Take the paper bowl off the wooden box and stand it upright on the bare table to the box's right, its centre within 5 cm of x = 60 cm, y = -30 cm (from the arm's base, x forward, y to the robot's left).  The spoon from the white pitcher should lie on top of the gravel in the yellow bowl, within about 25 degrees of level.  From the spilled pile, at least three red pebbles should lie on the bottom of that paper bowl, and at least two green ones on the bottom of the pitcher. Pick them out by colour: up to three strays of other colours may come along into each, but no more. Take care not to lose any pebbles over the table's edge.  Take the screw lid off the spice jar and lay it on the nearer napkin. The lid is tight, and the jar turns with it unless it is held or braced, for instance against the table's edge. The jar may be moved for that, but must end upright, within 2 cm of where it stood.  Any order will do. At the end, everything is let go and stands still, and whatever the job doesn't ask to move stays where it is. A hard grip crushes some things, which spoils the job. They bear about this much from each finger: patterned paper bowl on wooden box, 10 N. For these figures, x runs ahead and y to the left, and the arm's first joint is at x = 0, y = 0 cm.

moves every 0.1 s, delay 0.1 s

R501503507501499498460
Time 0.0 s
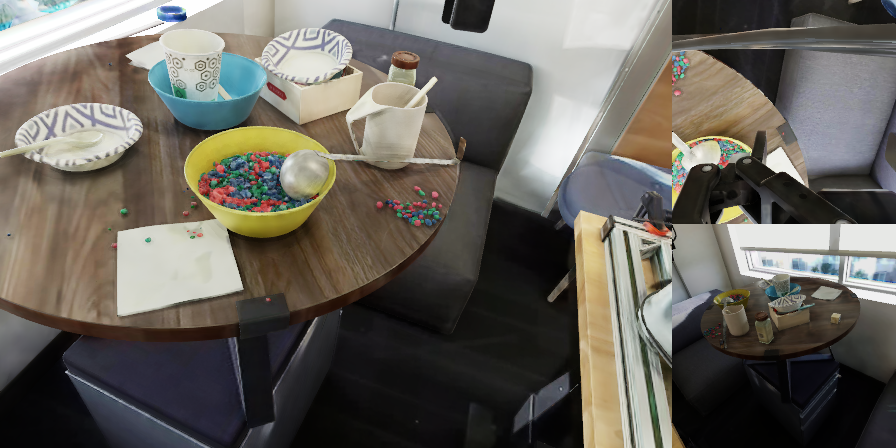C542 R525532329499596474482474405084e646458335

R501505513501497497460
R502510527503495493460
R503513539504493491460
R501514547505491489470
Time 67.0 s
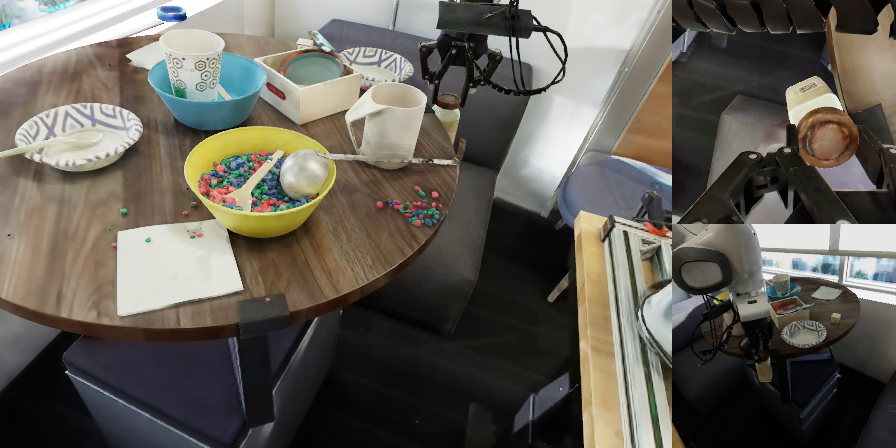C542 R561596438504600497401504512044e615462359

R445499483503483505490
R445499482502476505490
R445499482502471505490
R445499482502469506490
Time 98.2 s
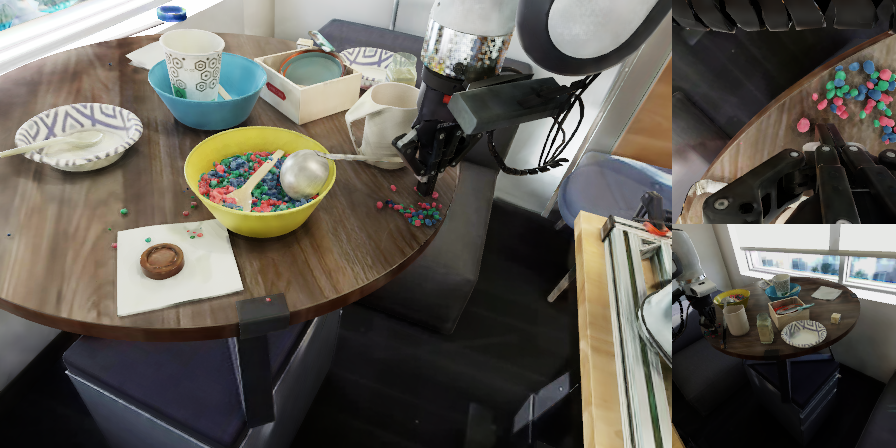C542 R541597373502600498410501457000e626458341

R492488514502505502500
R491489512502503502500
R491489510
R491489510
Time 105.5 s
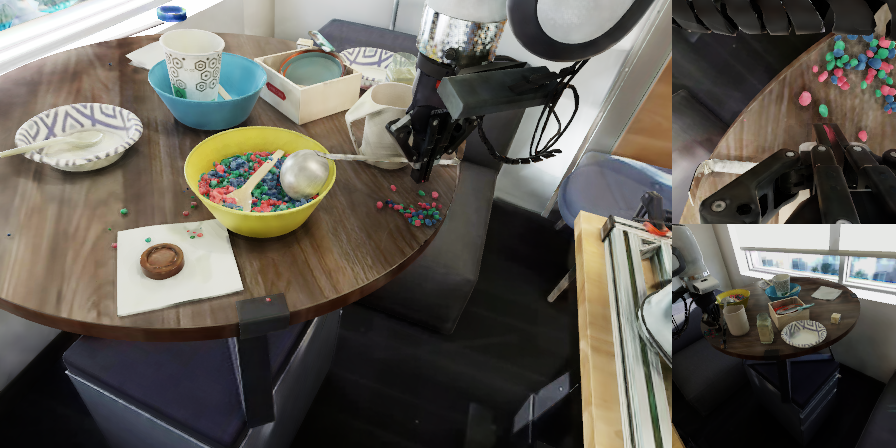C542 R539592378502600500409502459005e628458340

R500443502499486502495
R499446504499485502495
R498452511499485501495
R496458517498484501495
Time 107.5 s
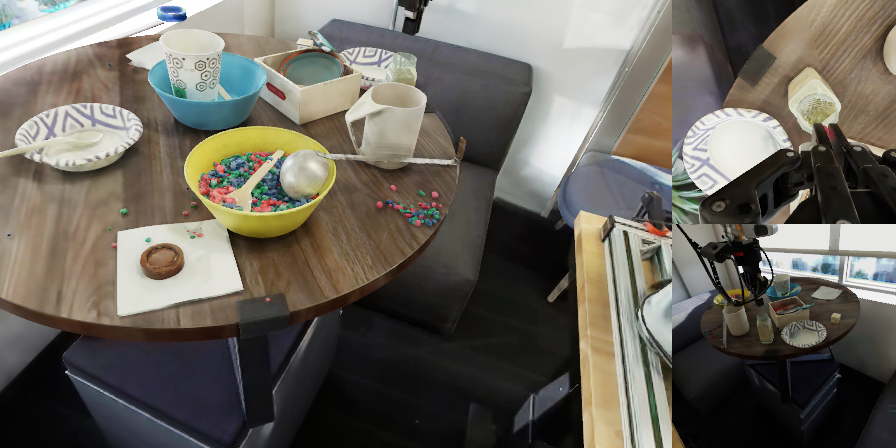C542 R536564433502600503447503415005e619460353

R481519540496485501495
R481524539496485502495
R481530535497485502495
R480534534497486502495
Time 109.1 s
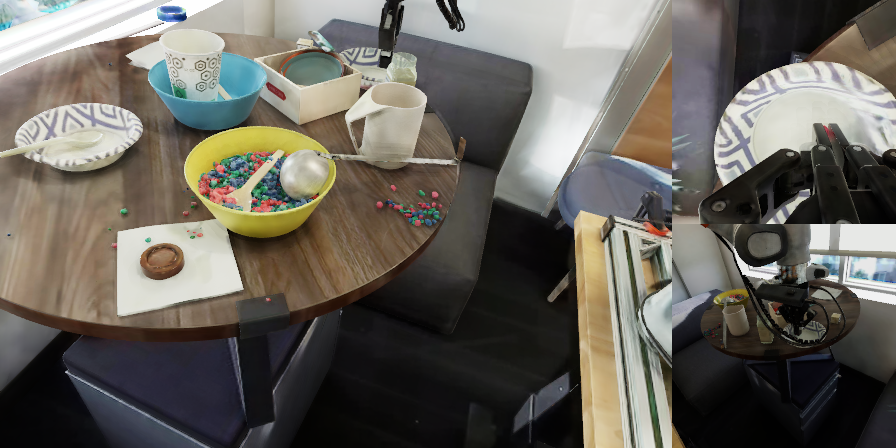C542 R533590459505600500476501403005e597474372

R483509503499497505495
R483509503499497506495
R483509502499497506495
R483508501499497506495
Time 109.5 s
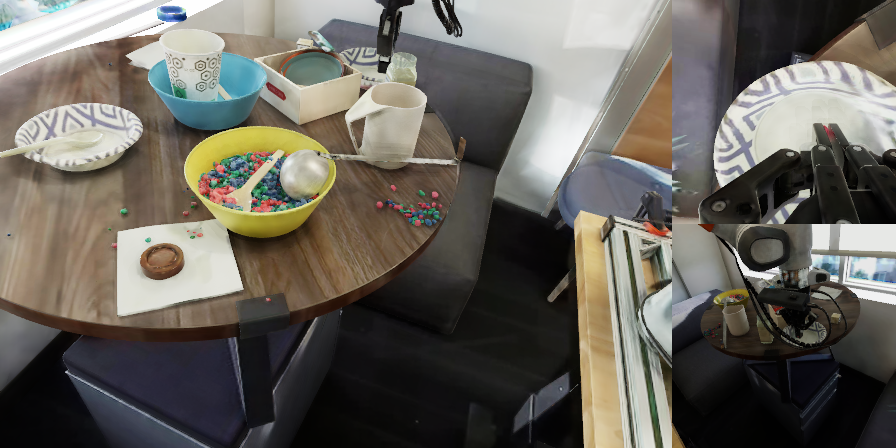C542 R533593460505600500477501403005e595476373

R483506500499497505495
R483504500499498505495
R483502500499498505495
R483502500500498505495
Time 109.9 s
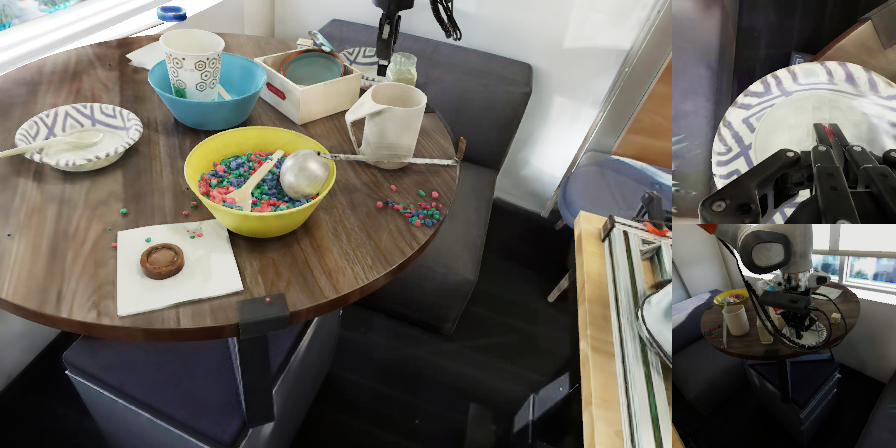C542 R533594460505600500477501403005e595476373

R483502500499498505495
R486502500499498504495
R491501501500498503495
R496501502
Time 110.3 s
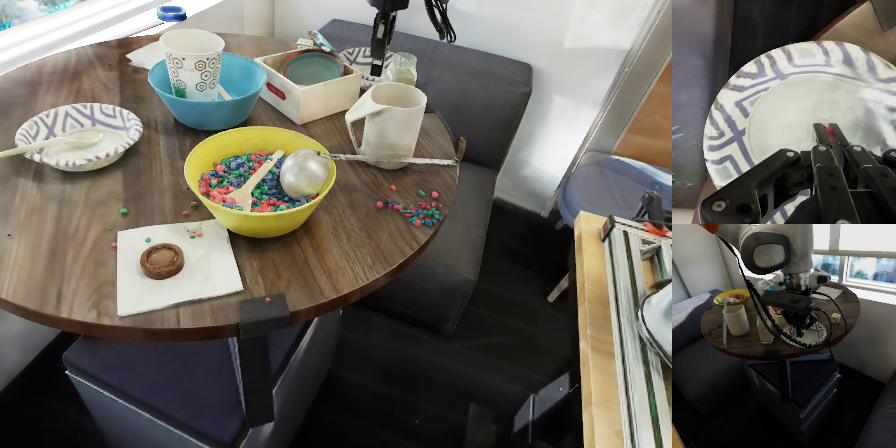C542 R529595460501600499478500402004e595477374

hold
hold
hold
hold
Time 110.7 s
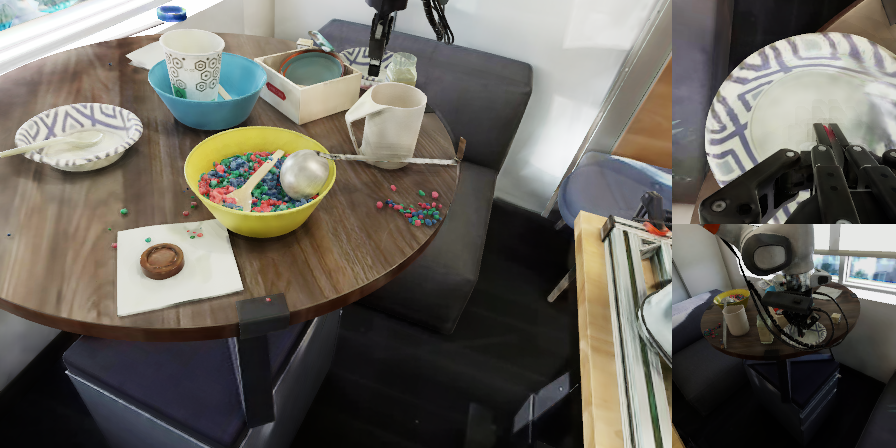C542 R529595460500600500479500402004e594477374

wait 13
R501499499500501500514
R501499499500501500512
R501499499500500500511
hold
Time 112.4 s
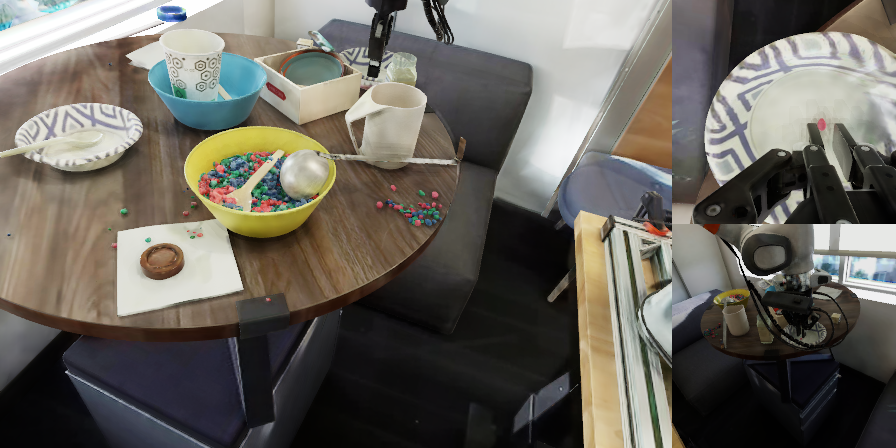C542 R529595460500600500479500402017e594477374

hold
hold
hold
hold
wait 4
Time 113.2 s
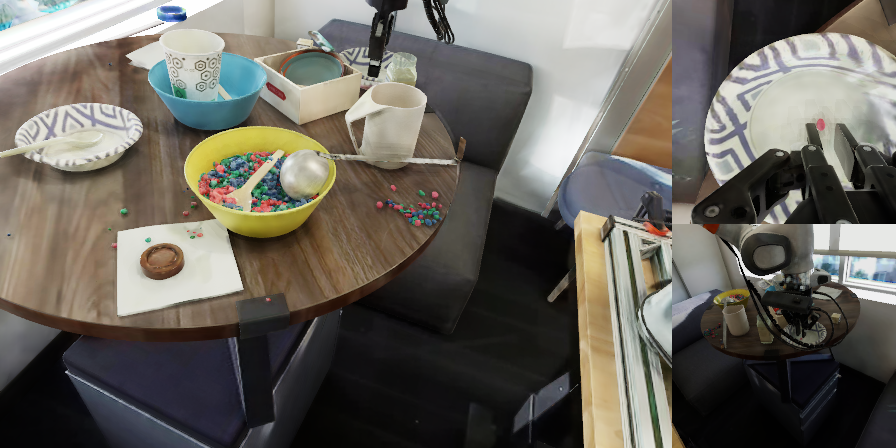C542 R529595460500600500479500402016e595477374

R501494498
R501487497
R502475491
R503465486
R506459478
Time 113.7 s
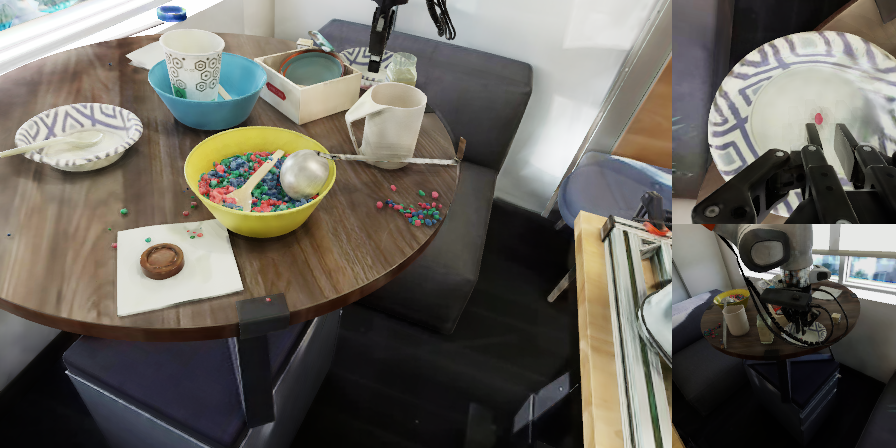C542 R528591460499600500479500402016e596475372

R508456474
R511456471499501497500
R513458470499501496500
R514461469500502496500
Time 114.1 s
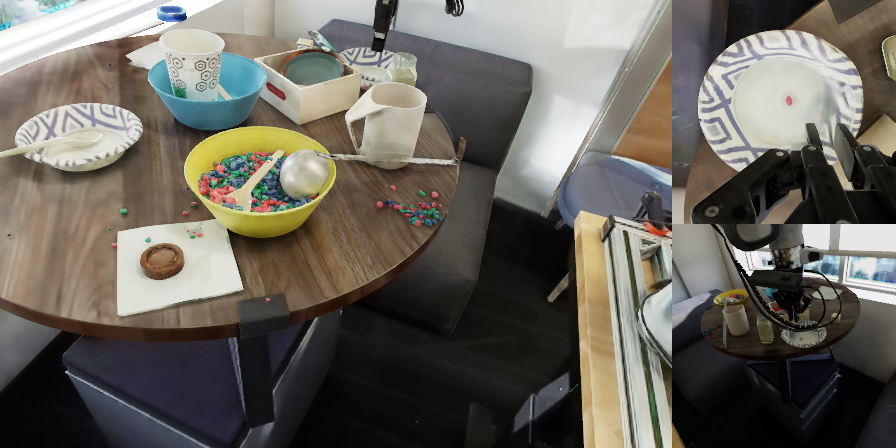C542 R528577452497600499480499402016e603469366

R514463469500502496500
R515467466500502496500
R516470463500501497500
R516476460501501497500
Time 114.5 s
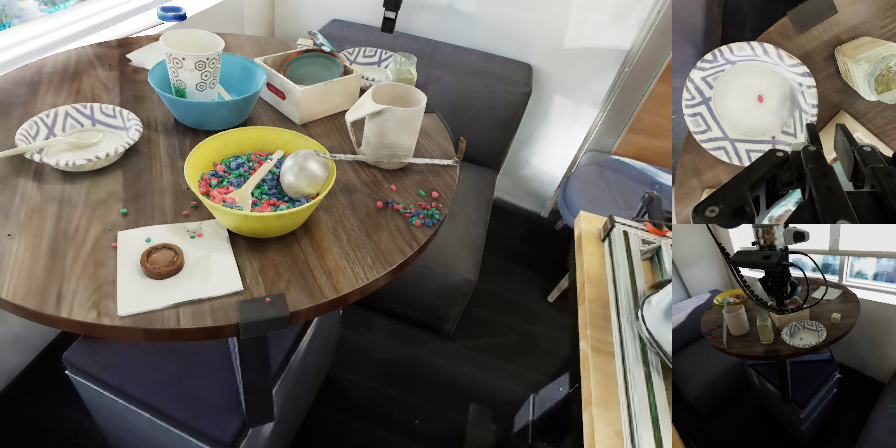C542 R530567443498600499480499402016e610464359

R517480457501501497500
R517486454501501496500
R517491452500502497500
R517496452500502497500
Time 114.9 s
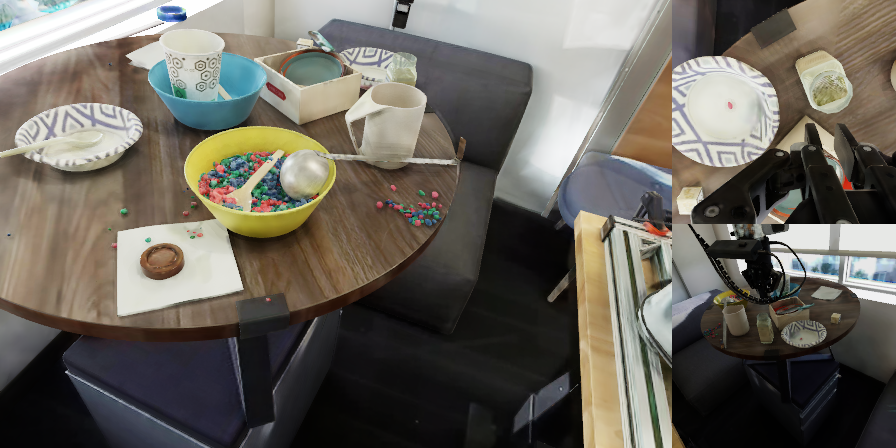C542 R533562430498600499480498402016e619460352

R517500453501502497500
R517502454502501497500
R516503455502501498500
R514503456502501499500
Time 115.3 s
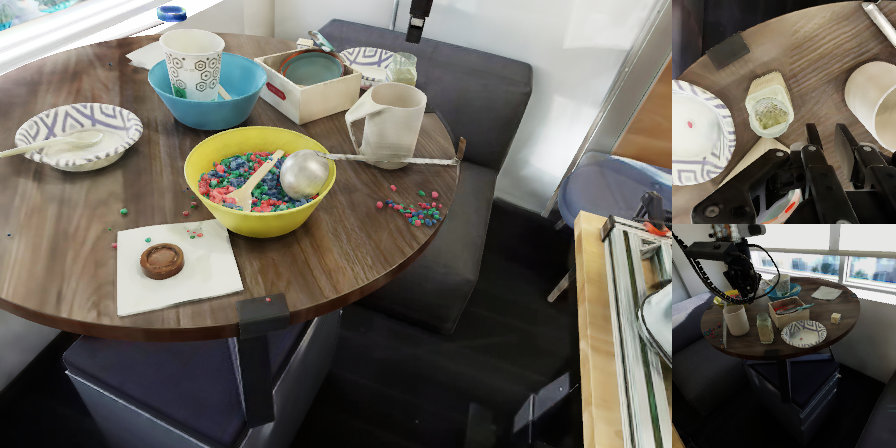C542 R537563415500600497480497402016e627458346

R513503458503502499500
R513503459503502499500
R512503459503502499500
R511504459503501500500
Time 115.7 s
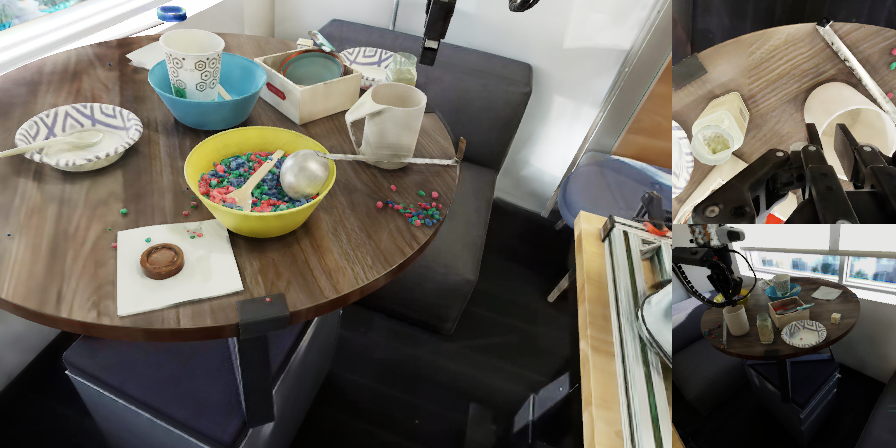C542 R540565403500600497480497402016e634458341

R511506460504501500500
R510511462504502500500
R510515464503502500500
R509522468503502500500
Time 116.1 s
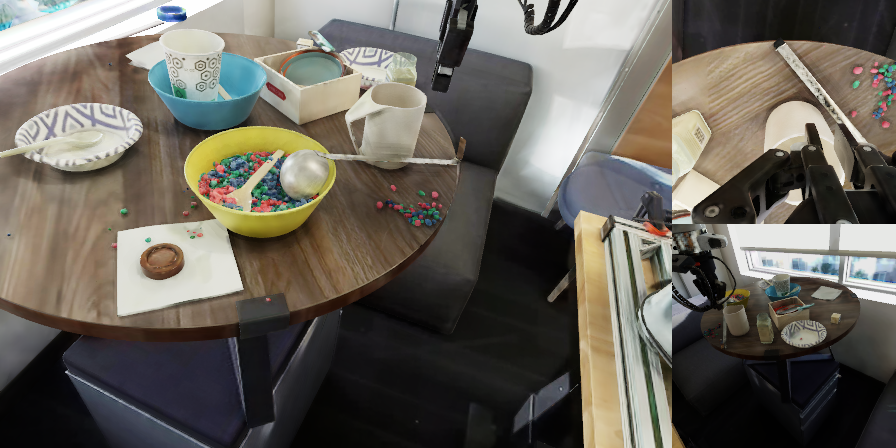C542 R543569388500600497480498402016e641458337

R507527472
R505532476
R503535479
R501536483
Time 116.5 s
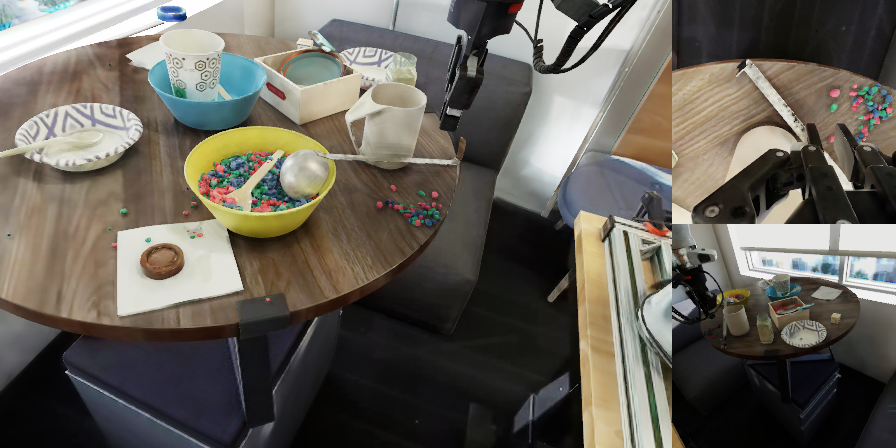C542 R546578379500600499480499402016e643458335

R499533487
R497530490
R494526493
R493522495
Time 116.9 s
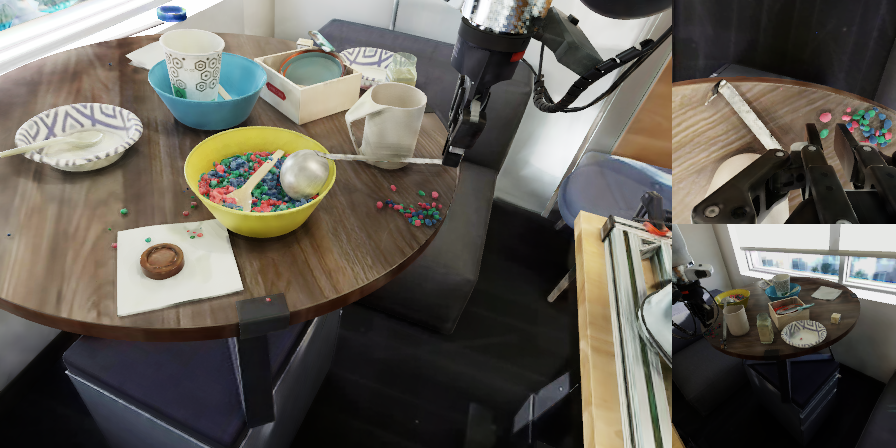C542 R548587375500600500480500402016e641458336

R492518496
R491515497
R491513497
R491510497
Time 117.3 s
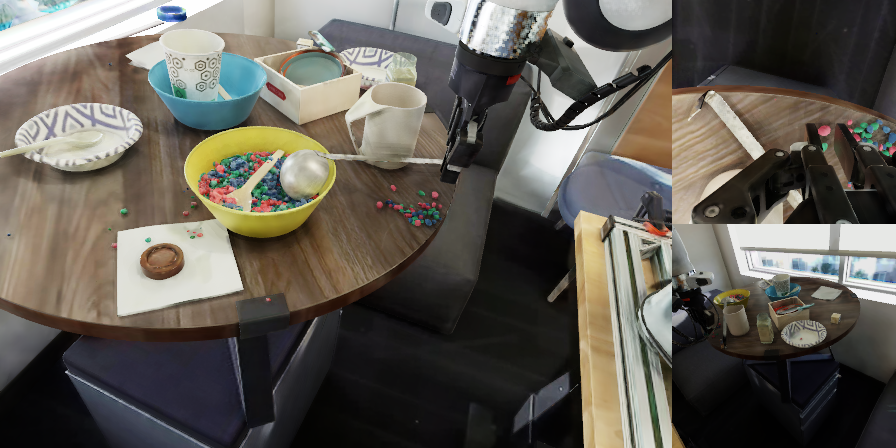C542 R548591374500600500480500402016e638458337

R491510498
R491510498
R491510498
R491508499
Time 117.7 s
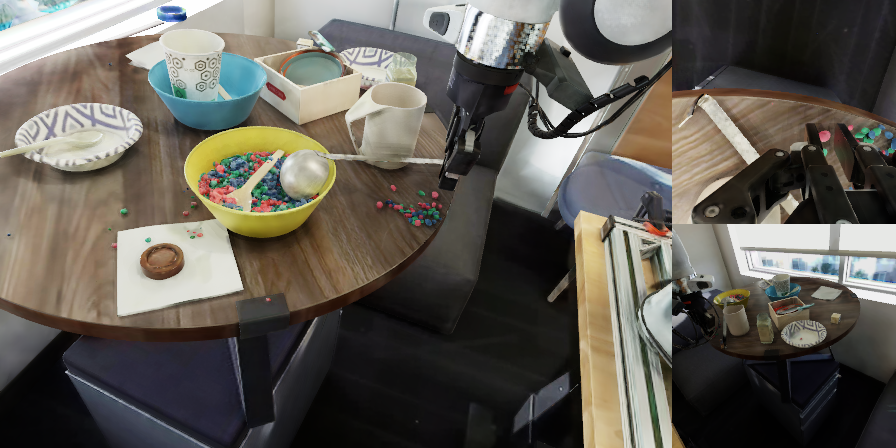C542 R548594374500600500480500402016e636457337

R491506499
R491504499
R491502499
R491502499
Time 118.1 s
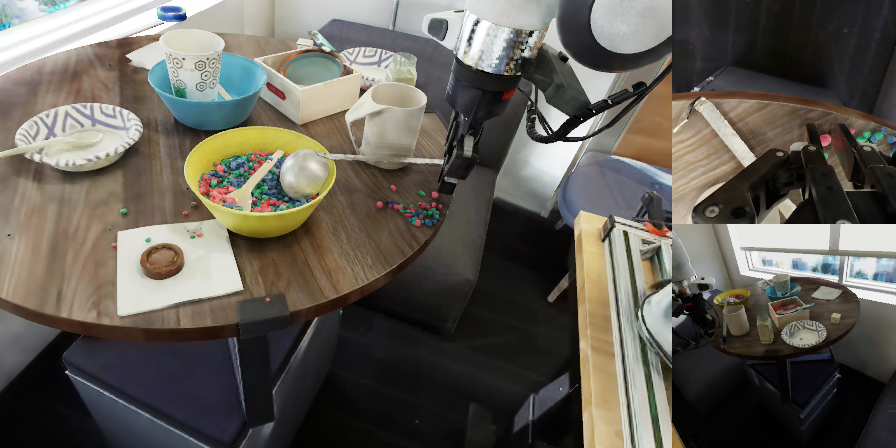C542 R548595374500600500480500402016e635457338

R491502499
R491501500
R492501501
R494500502
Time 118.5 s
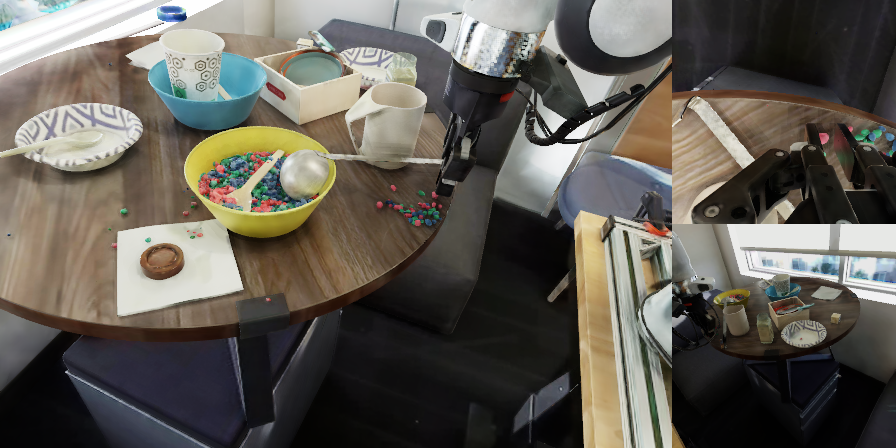C542 R547596373500600500479500402016e634457338

R496500501
hold
hold
hold
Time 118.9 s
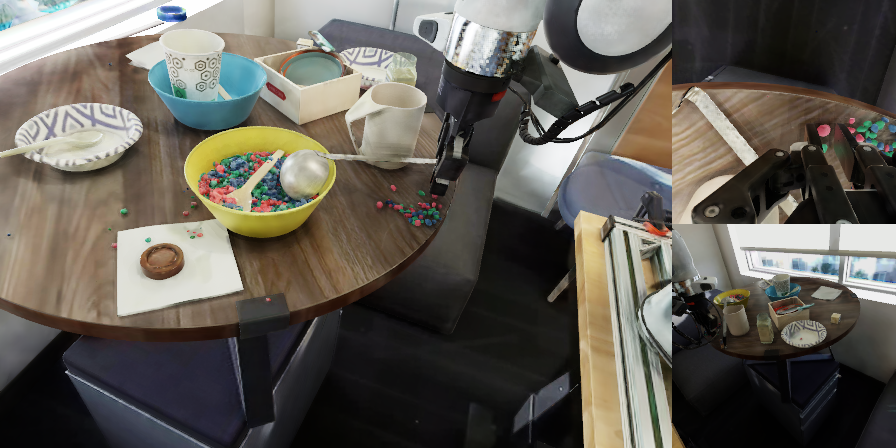C542 R546596374500600500478500402016e632457339

R502499499
R502499499
R502499499
R502499499
R502499499
R502499500
R502499500
R502499500
R502499500
R502499500
R502499500
R502499500
R502501500
R502503500
R502505500
R502507500
R501507500
R500507501
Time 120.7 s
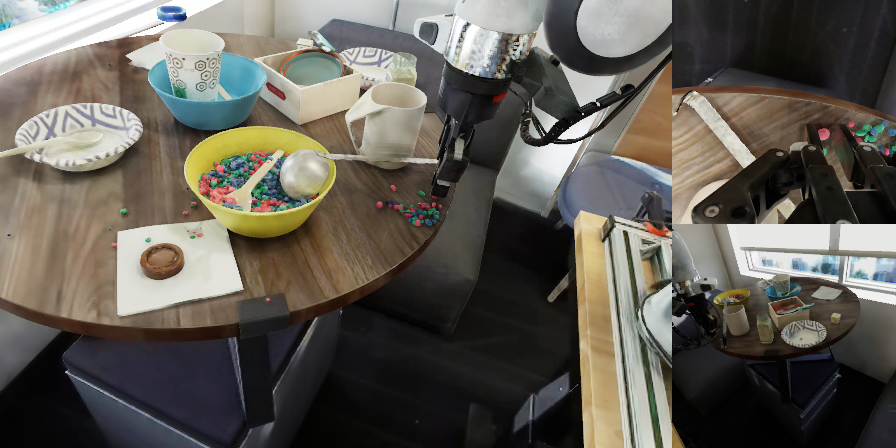C542 R547596373501600500478500402016e632457339

R499507501
R498507501
R497507502
R497506502
R497506502
R497506502
R497506502
R497506502
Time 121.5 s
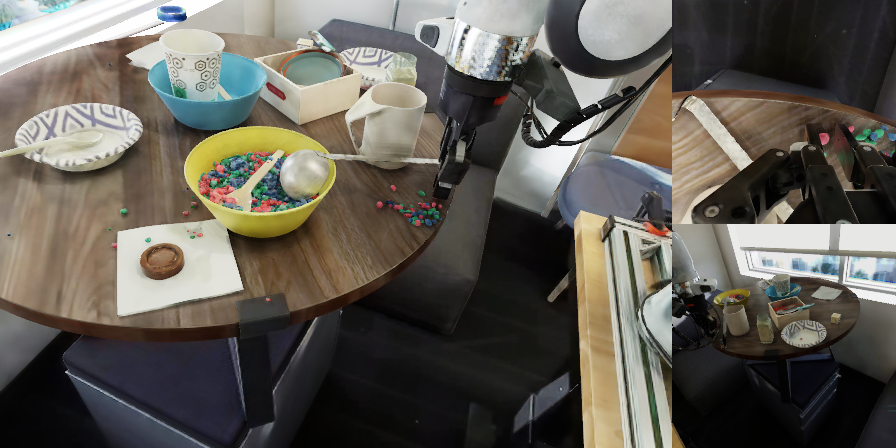C542 R547597373501600500478500402016e632457339

R498505502
R498503501
hold
hold
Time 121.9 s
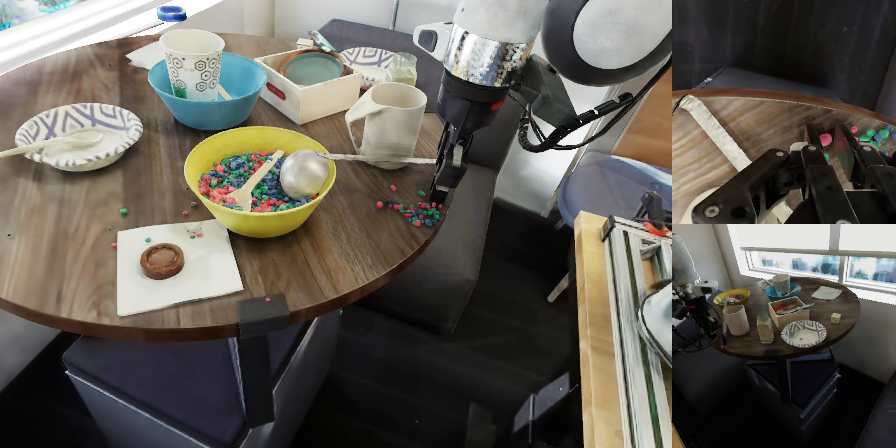C542 R546599373500600500478500402016e630458340

hold
hold
hold
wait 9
R501500500500499500484
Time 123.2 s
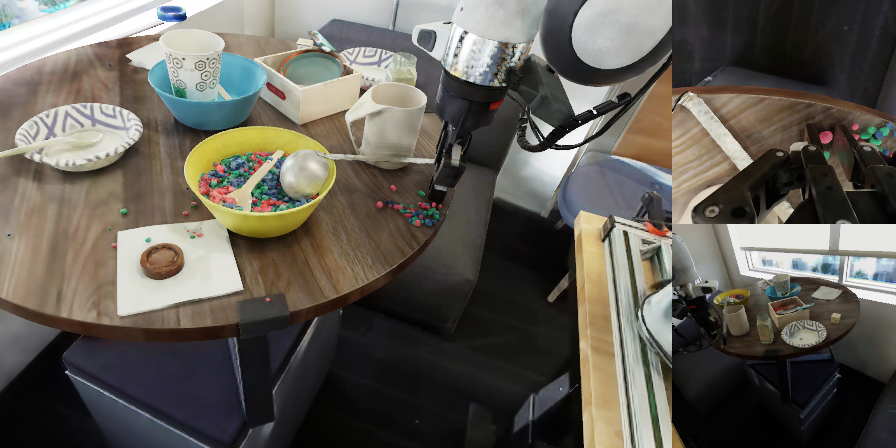C542 R546599374500600500478500402016e630458340

R501500500500499500484
R501500500500500500486
R501500500500500500493
R501500500500500500492
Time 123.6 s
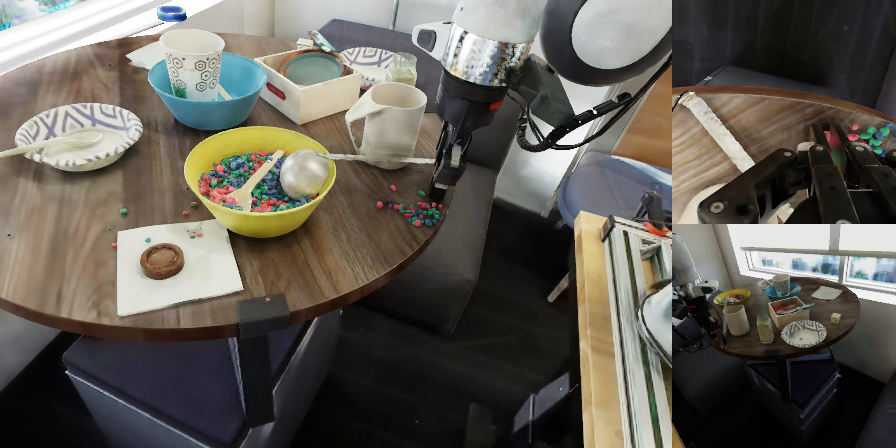C542 R546598374500600500479500402007e631458340

R501500500500500500492
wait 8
R501493502
R500486505
R500474510
R499463516
R497456521
R497453525
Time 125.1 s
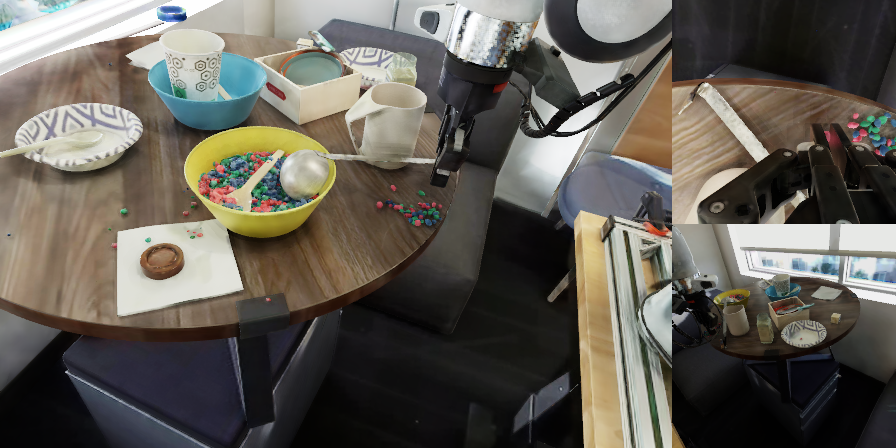C542 R545591377499600500479499402007e635458338

R497454526
R497455527
R497457529
R496459532
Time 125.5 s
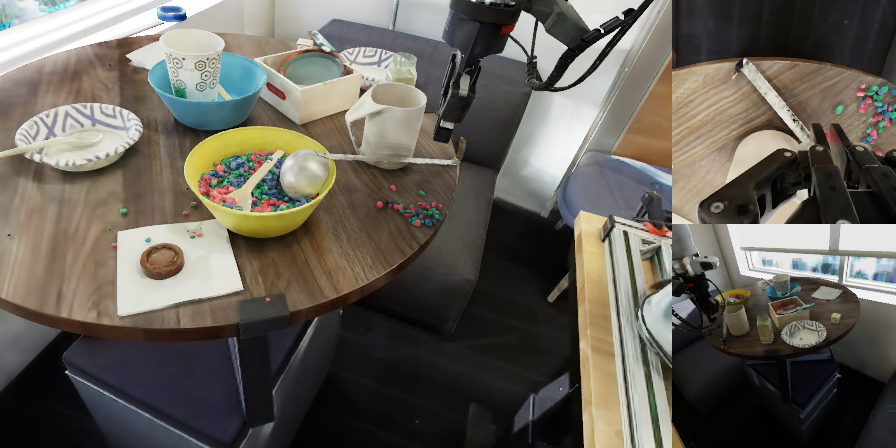C542 R544577383498600499479499402007e641458336

R496463536
R495467540501500497493
R495473544501500497493
R494478548502500496493
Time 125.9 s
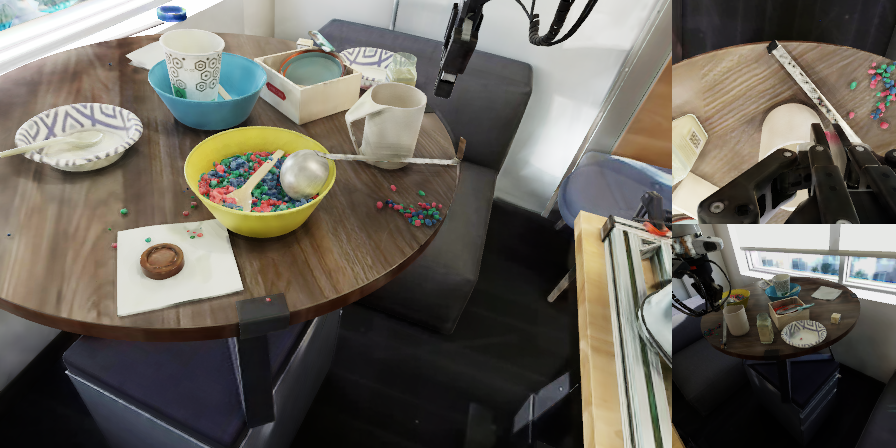C542 R543566392497600498478497402007e642458336

R492487553502499496493
R491494555502499495493
R490500557501499495493
R489504559501500494493
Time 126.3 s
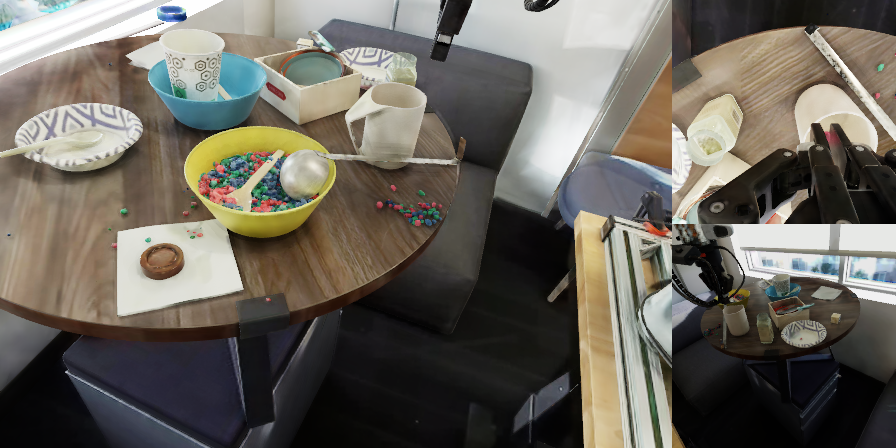C542 R541561404496600499479498402007e638458340

R489507559501500495493
R488508559501500495493
R488509558501500495493
R487509557501500495493
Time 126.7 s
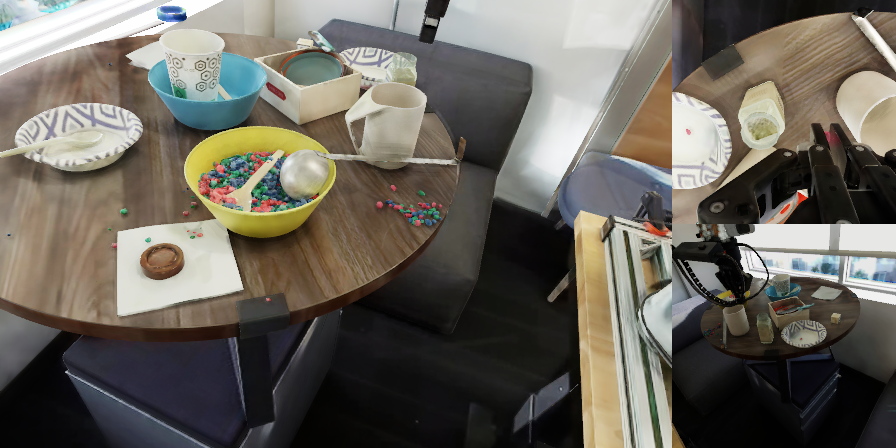C542 R539561419497600500479499402007e630458346

R486511556500500496493
R486513555499500496493
R486517554499500497493
R486521553499500497493
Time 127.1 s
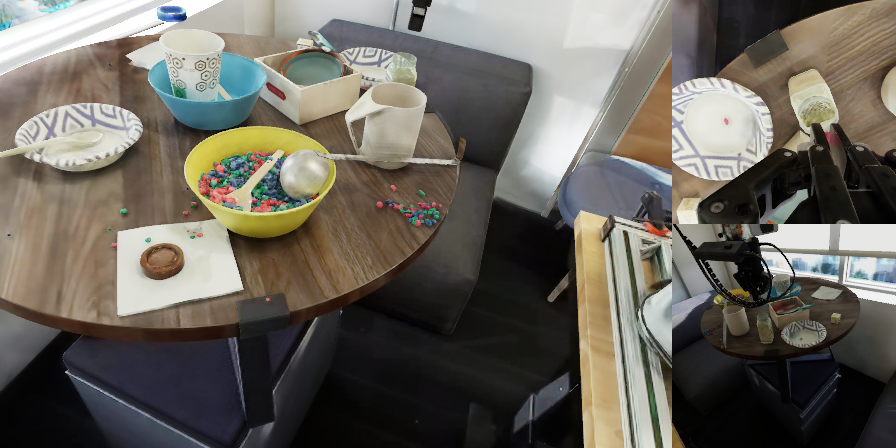C542 R537563434498600500479500402007e620460352

R485527551499500497493
R485531549499500497493
R485536547
R485540545
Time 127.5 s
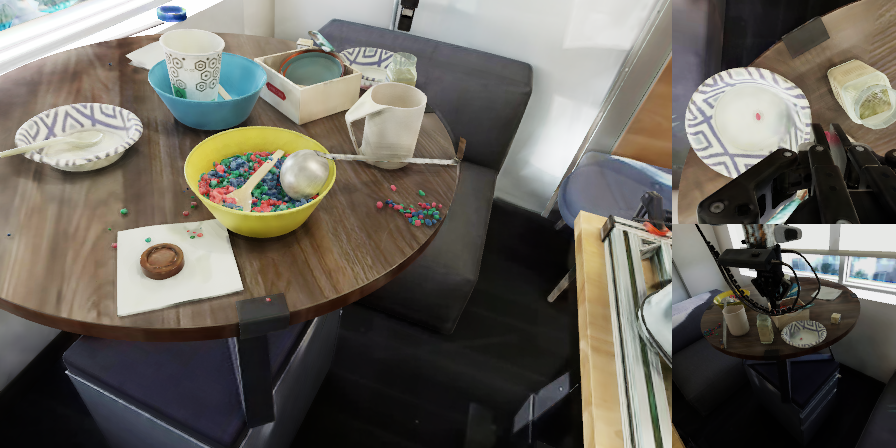C542 R535569445499600499479499402007e611464360

R486543544
R486545543
R488535533
R488533530
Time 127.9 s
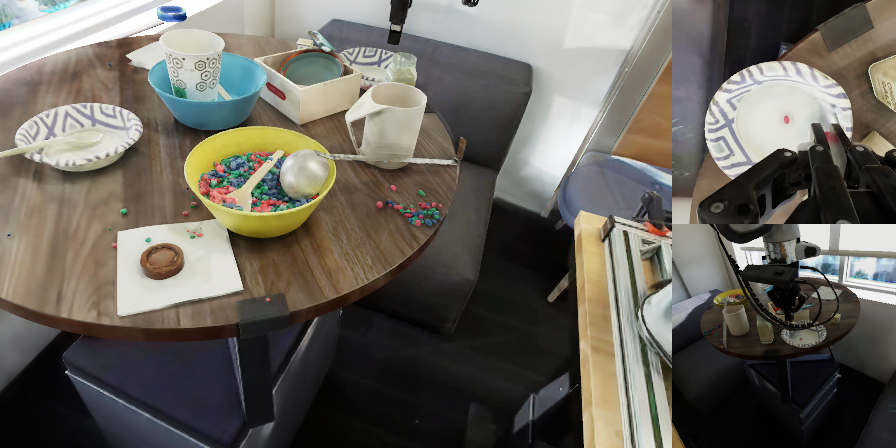C542 R534579455500600498479498402007e603469366

R488530526
R489529525
R490524521
R491524518
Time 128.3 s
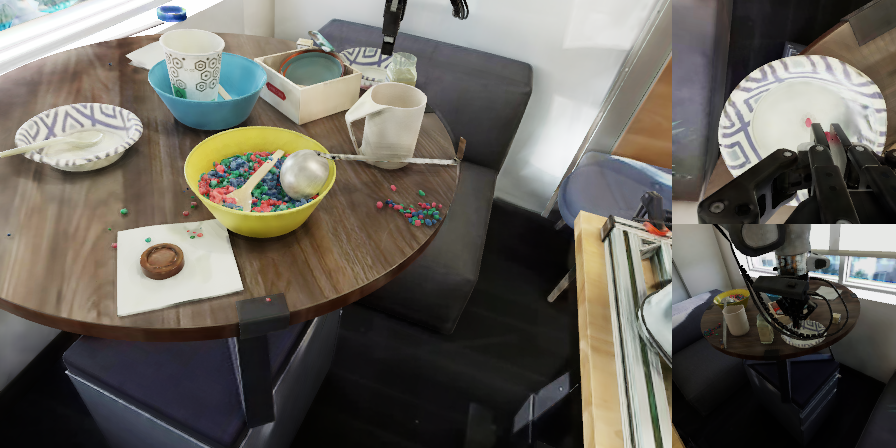C542 R533585459500600498479499402007e599473370

R491523515
R492522514
R492521513
R492520512
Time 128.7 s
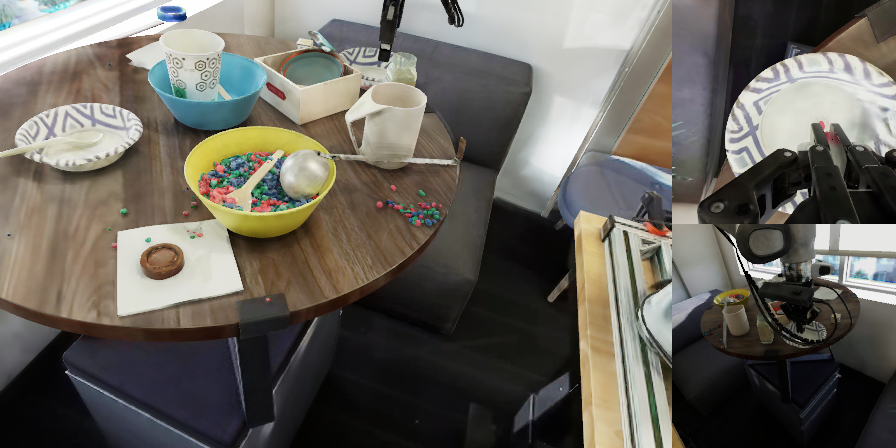C542 R532588461501600499479499402007e597475372

R492517511
R493518510
R493518509
R493518508
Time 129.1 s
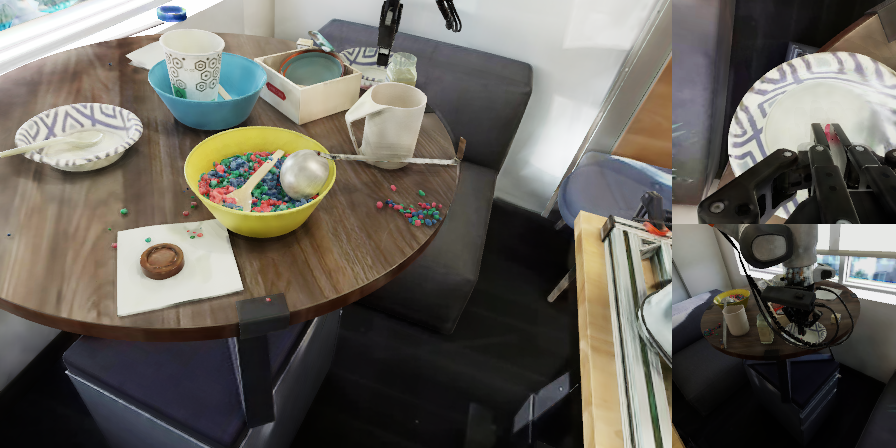C542 R532591462501600499479499402007e596476373

R493516508
R493514507
R493512507
R493511507
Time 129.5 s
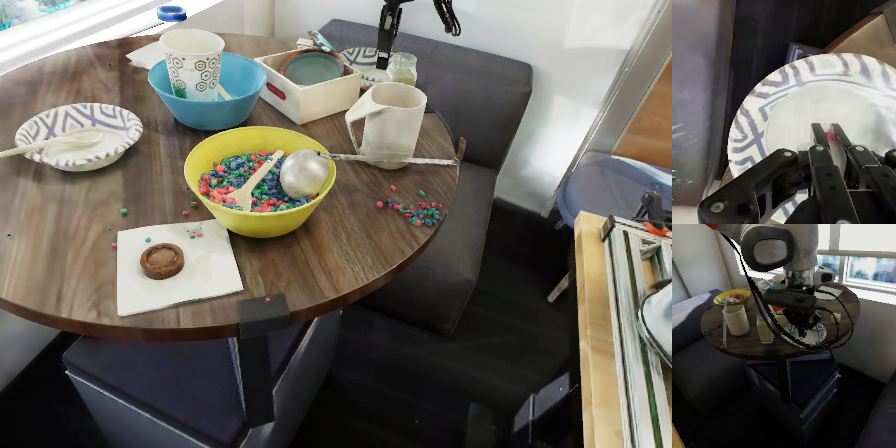C542 R532592462501600499479499402007e595477374

R493511507
R493511507
R494510506
R495507504
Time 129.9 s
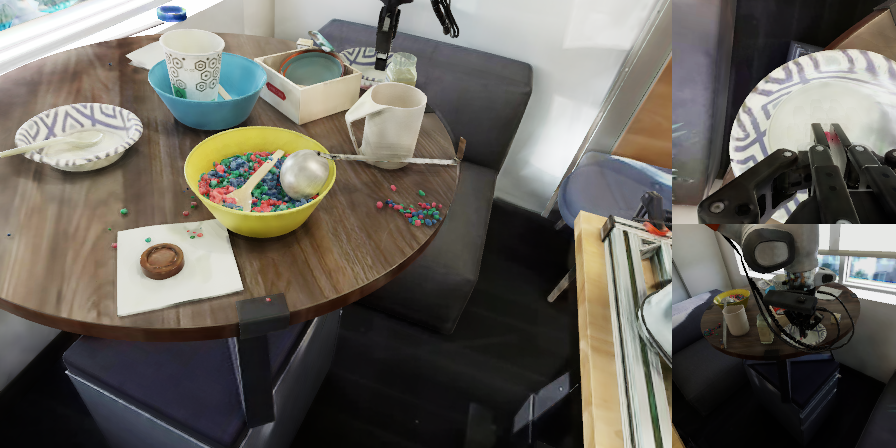C542 R531594463501600499479499402007e595477375

R497504503
R498500501
R499498500
R500497499
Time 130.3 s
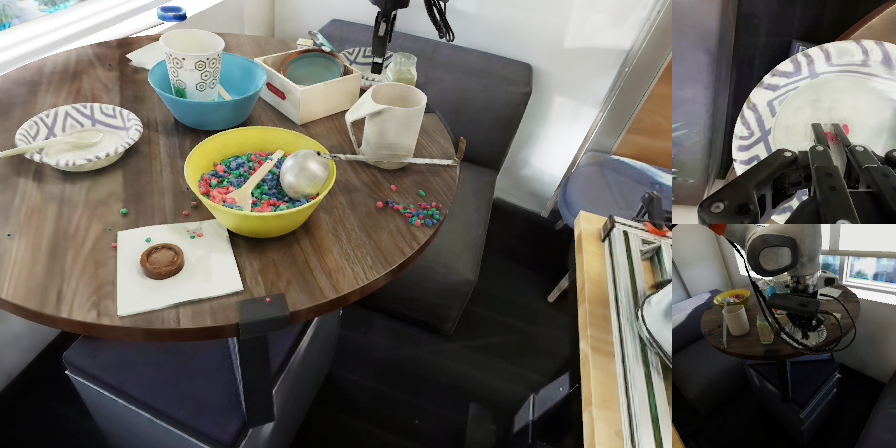C542 R530595465501600500479500402007e593479376

R501498498
R502499498
R502499497
R502499497
R502499497
R502499497
R502499497
R502499497
R502499497
R502499497
R502499497
R501498498
R501498498
R501498499
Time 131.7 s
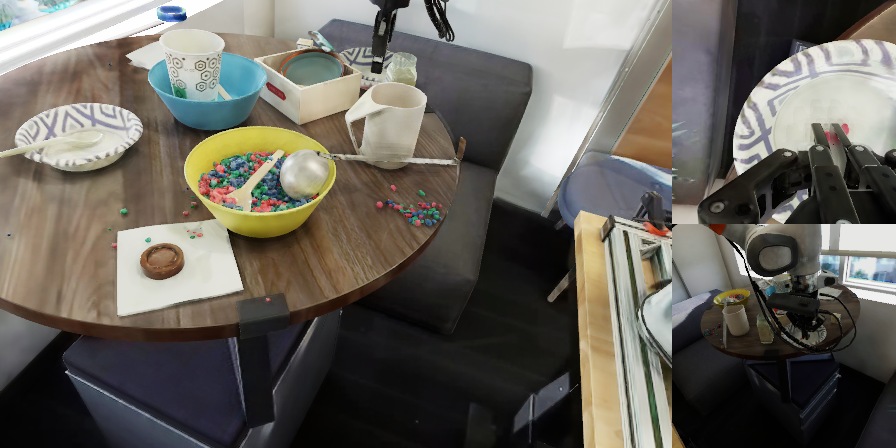C542 R530595464500600499479500402007e594479376

R500499499
hold
hold
hold
R500501500500501500514
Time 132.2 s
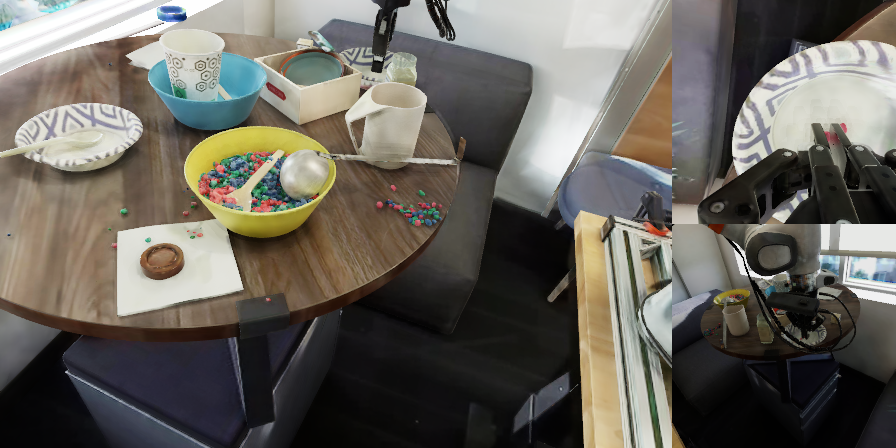C542 R531595464500600499479499402007e594478376

R500501500500501500508
R500500500500500500508
hold
hold
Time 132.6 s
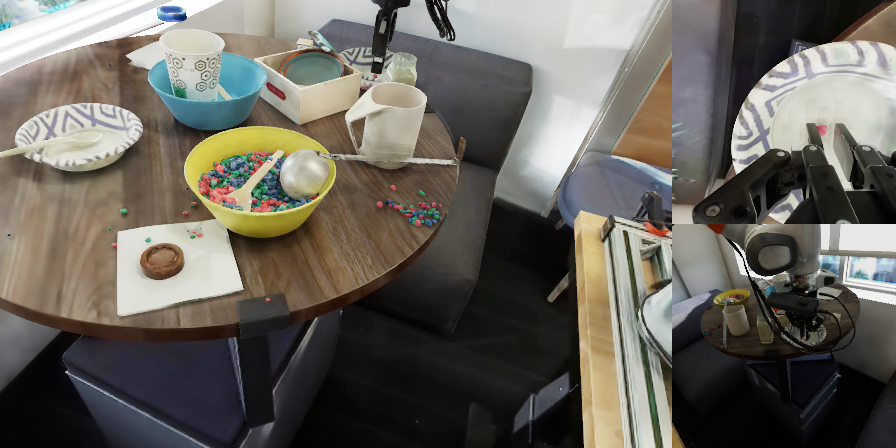C542 R531595464500600499479499402015e594478376

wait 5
R500493498
R500487496500501500500
R500475490500503500500
R500465485500504499500
R500460477500506499500
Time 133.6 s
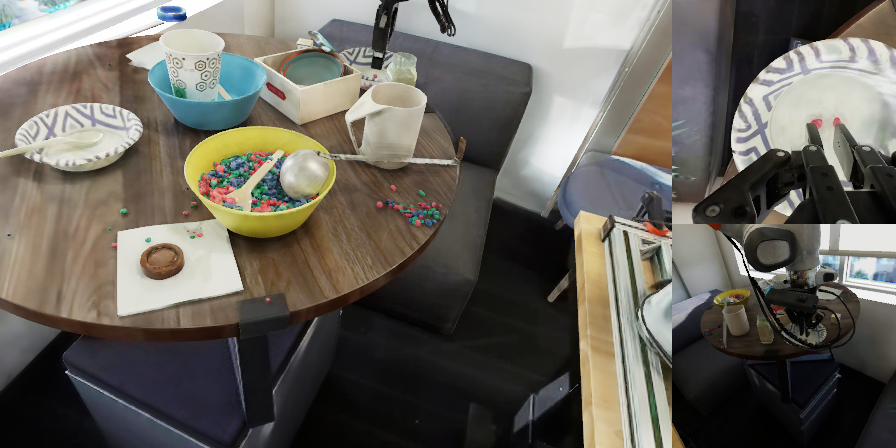C542 R530590463499600499477499403015e596476374

R502459473501507499500
R505461470502508498500
R507463469502509497500
R508467467502509497500
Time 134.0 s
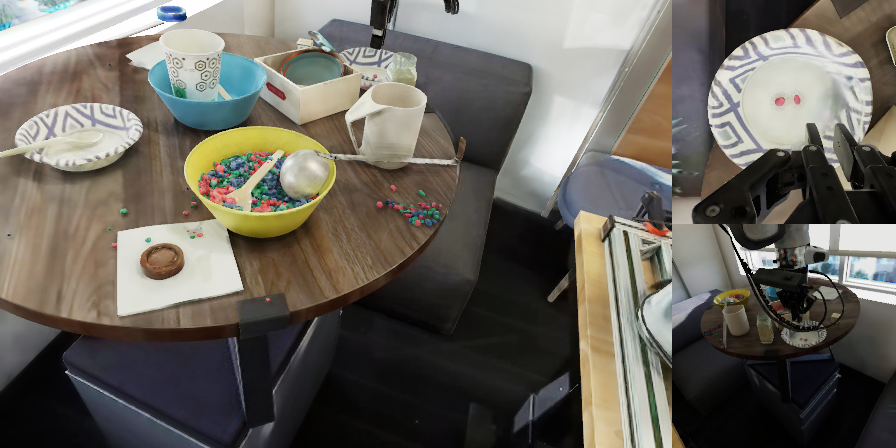C542 R527577454498600498470498405015e601471368

R508469466502509497500
R508474464502510497500
R508477462502510497500
R508482460502510497500
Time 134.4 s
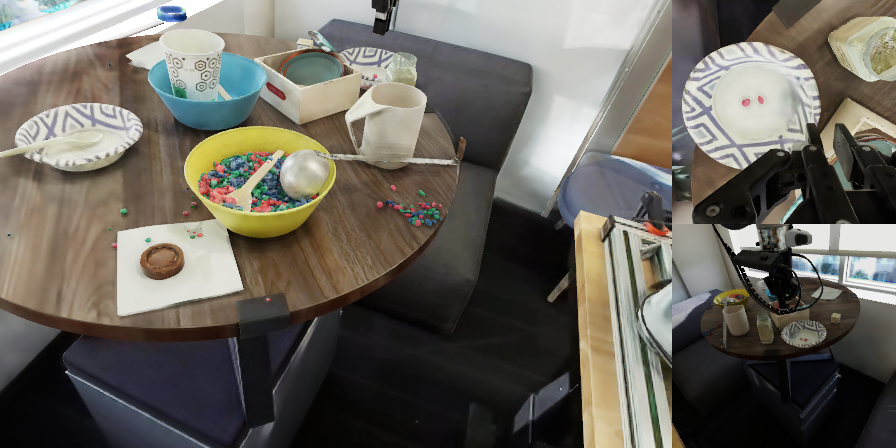C542 R527568443498600498461498408015e607465361

R507487458502510497500
R507492456502509498500
R506496455502509498500
R505499455502509498500
